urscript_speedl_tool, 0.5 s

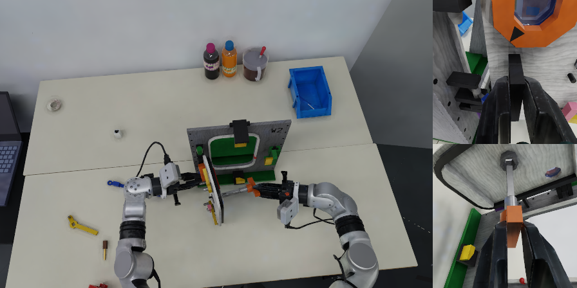R 91 833 271, -95 25 19, -14 -86 49, 11. L -67 848 309, 93 26 27, 27 1 -96, 10. Camera 1017, -2 90 44, 100 2 0

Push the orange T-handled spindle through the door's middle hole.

speedl(in_tool([0.006, 0.001, 0.008, 0.00, 0.00, 0.00]), a=5) # right
rq_move(255) # right
speedl(in_tool([0.000, 0.000, 0.000, 0.00, 0.00, 0.00]), a=5) # left
rq_move(255) # left
